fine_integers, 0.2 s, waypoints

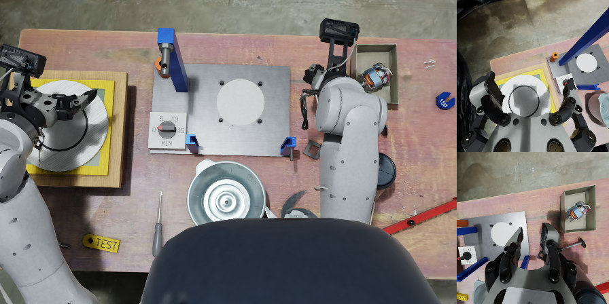R 529 -172 182, 62 1 -79, -10 -99 -9, 36. L 459 349 267, 78 -20 -59, -26 -97 -1, 121. Camera 188 23 1067, 17 0 -98, 3 -100 0
52855,-17244,18230,-29086,1892,-10066,3556,45928,34928,26749,26853,-3637,13602,12060

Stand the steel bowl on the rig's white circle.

51212,-15379,18133,-28902,401,-9937,3500,45928,34928,26749,26853,-3637,13602,12060
